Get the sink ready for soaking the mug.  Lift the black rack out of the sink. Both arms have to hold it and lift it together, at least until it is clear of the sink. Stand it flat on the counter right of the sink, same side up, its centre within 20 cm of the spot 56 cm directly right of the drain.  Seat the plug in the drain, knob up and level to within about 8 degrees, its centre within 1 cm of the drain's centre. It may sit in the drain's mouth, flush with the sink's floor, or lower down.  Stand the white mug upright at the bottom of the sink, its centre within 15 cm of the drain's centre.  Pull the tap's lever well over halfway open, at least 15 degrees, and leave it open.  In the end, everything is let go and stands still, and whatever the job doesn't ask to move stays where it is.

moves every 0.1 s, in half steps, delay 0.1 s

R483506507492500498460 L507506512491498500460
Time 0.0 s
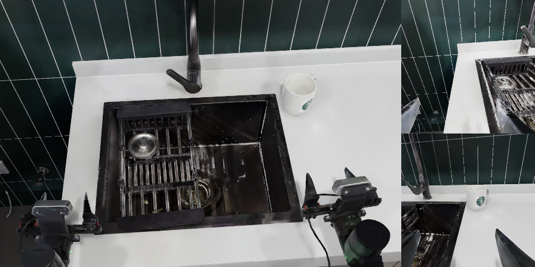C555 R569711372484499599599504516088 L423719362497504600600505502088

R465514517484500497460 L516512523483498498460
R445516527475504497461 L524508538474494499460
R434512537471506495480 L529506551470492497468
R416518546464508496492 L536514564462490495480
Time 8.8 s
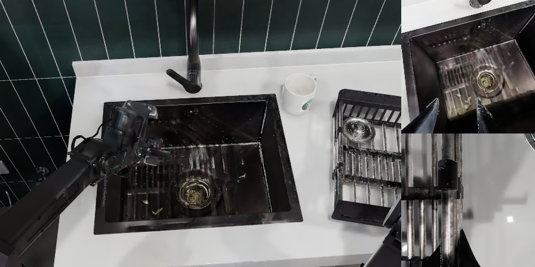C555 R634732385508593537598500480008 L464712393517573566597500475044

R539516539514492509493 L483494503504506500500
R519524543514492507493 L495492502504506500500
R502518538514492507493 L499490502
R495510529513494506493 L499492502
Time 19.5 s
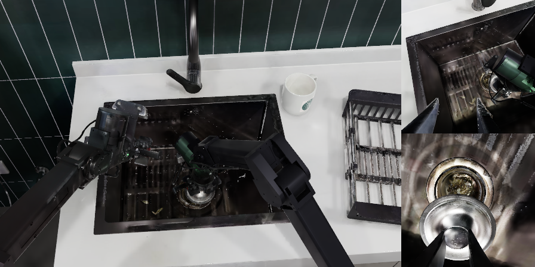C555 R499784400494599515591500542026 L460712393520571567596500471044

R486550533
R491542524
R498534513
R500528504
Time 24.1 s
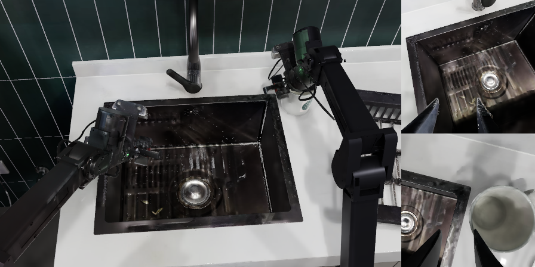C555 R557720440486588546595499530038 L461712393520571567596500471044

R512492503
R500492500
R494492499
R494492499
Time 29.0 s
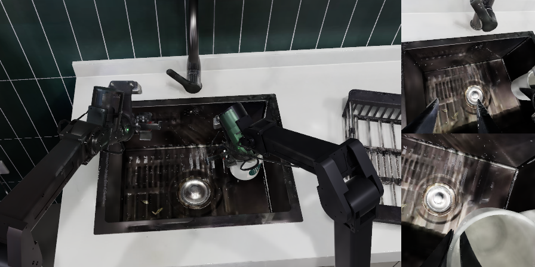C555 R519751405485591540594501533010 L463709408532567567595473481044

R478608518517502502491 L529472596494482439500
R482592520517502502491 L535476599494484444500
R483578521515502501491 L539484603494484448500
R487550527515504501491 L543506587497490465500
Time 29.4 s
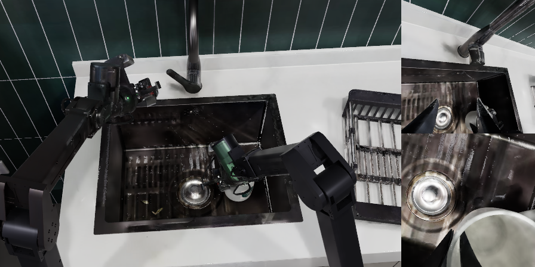C555 R516775402485590540594501533010 L468706428545556570581442494044

R491534529515504501491 L543520572499494479500
R495518529515504501491 L537518549500498491500
R498514528513502500491 L526512533
R499500526512502499491 L512500517
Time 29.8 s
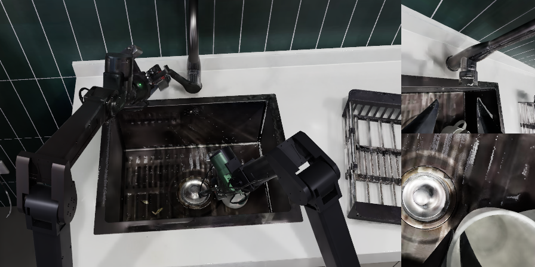C555 R515785403484589542594501533010 L475711440549552570574432499044

R500496518507502499491 L504496506
R502496514505502498491 L504494502
R502496514505500498491 L504494502
R502496514505500498491 L502494501
R502496514505500498491 L502494501
R501496512 L502494501
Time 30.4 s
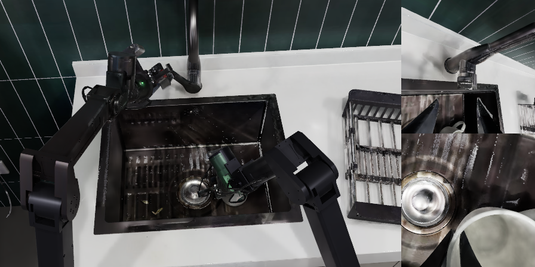C555 R514785404484588544595501533010 L476711442549551571573432499044

R502496510 L502496501
R503496508
R502496505
R502496505
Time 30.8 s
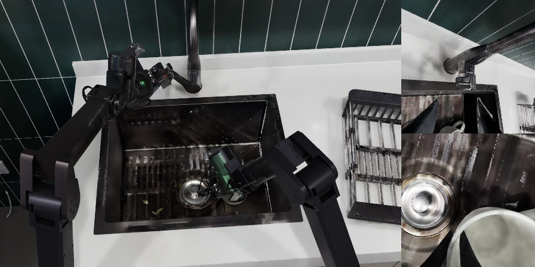C555 R514785405484588545594500533010 L476711442549551571573432498044

R501498503
hold
hold
hold
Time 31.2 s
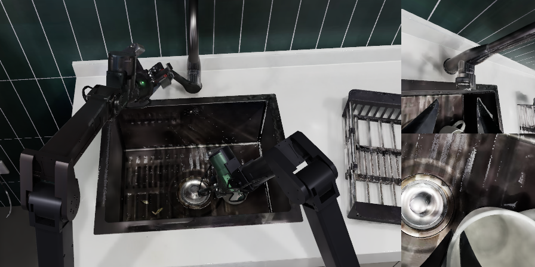C555 R515785405485588545595499533010 L476711442549551571573432498044

hold
R499498502502500501521 L512504512
R499498502502500501521 L525510523
R500480496499500502517 L529522527
R500464487 L527528526
R502434481 L519524525
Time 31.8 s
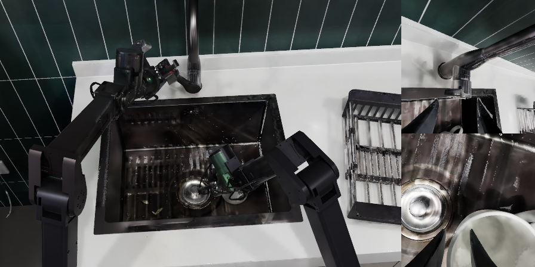C555 R515782406486587548595498532030 L480712446549550572573432497044

R508420475 L516522521
R524406465493500501500 L511518510
R537400456494500499500 L504512502
R547400449494498499500 L501506498498500499460
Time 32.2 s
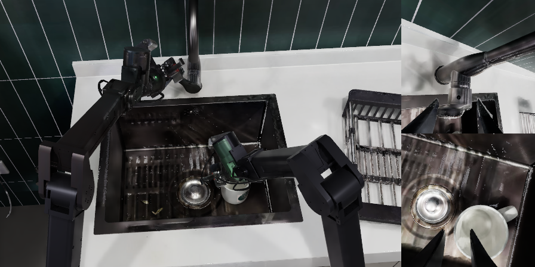C555 R517764404485586549595498532030 L483714450549550572573432498044

R551404449493498501500 L499506497498500499460
R545424453491498500500 L501506498498502499469
R536440457491498500500 L508500497501504498478
R524464465489496499500 L508500497501504498478
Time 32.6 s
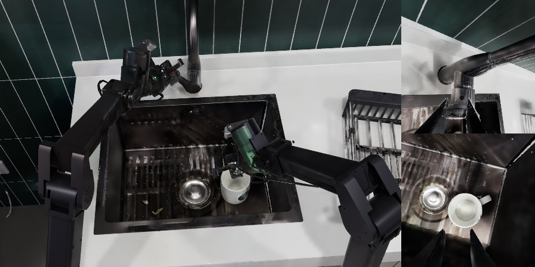C555 R526744398485585550595499531030 L482715450547551572574432499023

R517474475491496500500 L506500496501504498478
R506492483493498501500 L506500496
R500500487 L506500496
R496504489 L505500498
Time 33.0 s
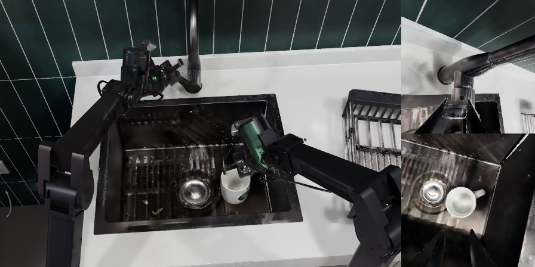C555 R529739395486586548595498531030 L482715450548551572573432499023

R495506491 L505500498
R495506491 L506500496
R495506491 L505500498
R495504491 L505500498
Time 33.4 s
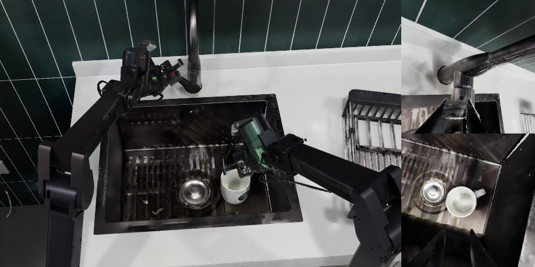C555 R529739395485587548595499531030 L482715450548550572573432499023

R496504494 L505500498
R499502497 L505500498
L505500498
L505500498
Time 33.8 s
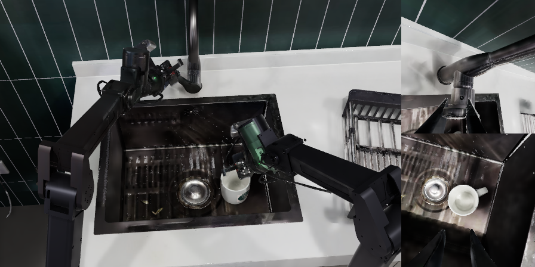C555 R529739394485587546595500532030 L482715450548550572573432499023

L505500498
L505500498
L505500498
L505500498
L505500498
L504500497
L504500497
L506502492507494499490
L508504484516486499490
L509506477524474501490
L509508476527468500490
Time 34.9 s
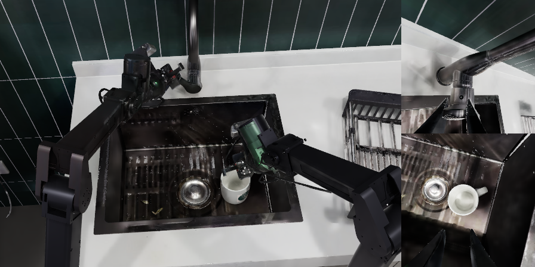C555 R529739394485587546595500532030 L482716448546545577573432497023

L510508478527470500490
L509506482525472499490
L505502489514482498490
L503498495505490498490
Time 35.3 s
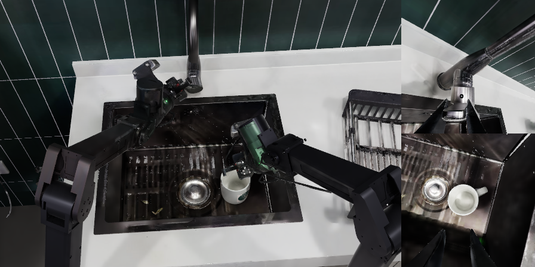C555 R529739394485587546595500532030 L484718444533531589573432497023

L502498496
L502498496
L502498496
L502498496
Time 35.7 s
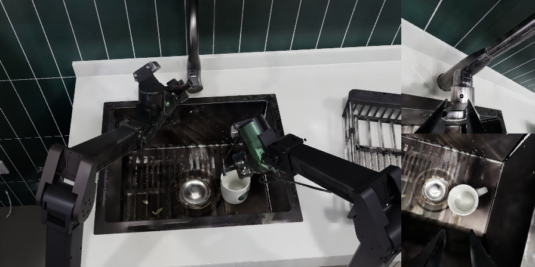C555 R529739394485587546595500532030 L484718444532530590574432497023

L501496498
L501496498
L501496498500496500523
L502496496500496500523
L499498497500494500519
L480498506500488500500
L477498507500488500500
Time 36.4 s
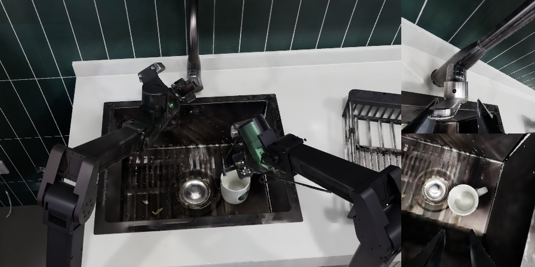C555 R529739394485587546595500532030 L487718443535530589573432494044

L477498507500488500500
L477498507500490500500
L475494488500492500500
L473488469
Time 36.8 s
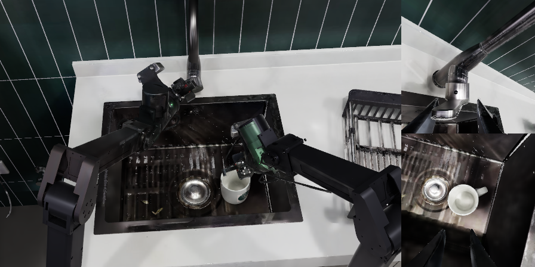C555 R529739394485587546595500532030 L486718443533530590573432496044

L461474448
L451466436
L444464442
L442466450
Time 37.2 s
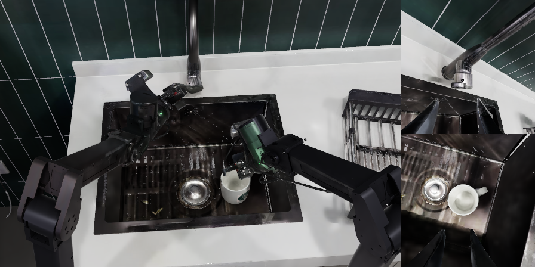C555 R529739394485587546595500532030 L479713432531530590573431497044

L454480462
L466492473
L485504486
L494508495
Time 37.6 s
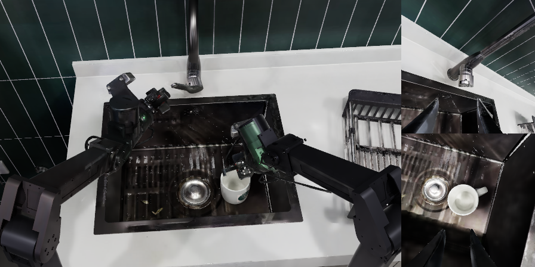C555 R529739394485587546595500532030 L471707426531528591572431497044

L496508498
L496508498
L496508498
L496508500
L497506501
L497504501
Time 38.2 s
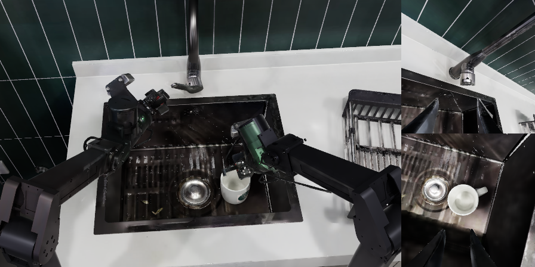C555 R529739394485587546595500532030 L471708425531529591573431497044

hold
hold
hold
hold
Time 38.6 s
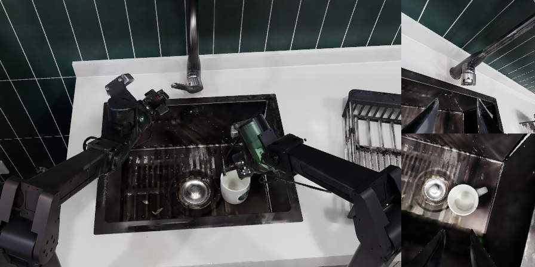C555 R529739394485587546595500532030 L471708425531529591573432498044

hold
hold
hold
hold
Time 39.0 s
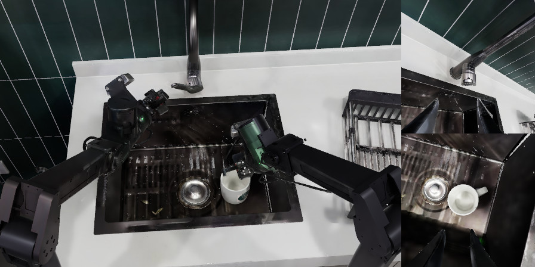C555 R529739394485587546595500532030 L471708425530529591573432498044

hold
hold
hold
hold
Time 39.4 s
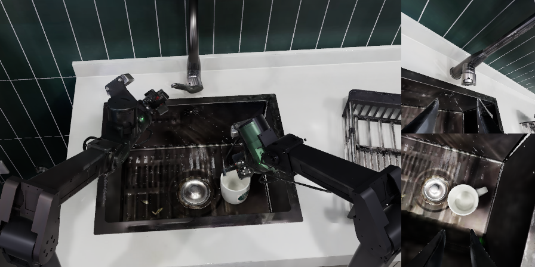C555 R529739394485587546595500532030 L471708425530529591573432498044

done
